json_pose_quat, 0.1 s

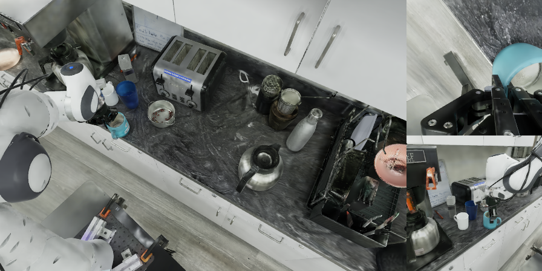R 390 328 68, -2 1 -100, 87 -49 -2, 6. Camera 245 -328 1021, 34 29 -89, 65 -76 0
{"arm": {"position": [0.390, 0.328, 0.068], "rotation": [0.009, -0.863, -0.505, 0.005], "gripper": 0.006}}

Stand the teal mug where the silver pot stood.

{"arm": {"position": [0.390, 0.324, 0.064], "rotation": [-0.002, -0.865, -0.502, 0.000], "gripper": 0.000}}
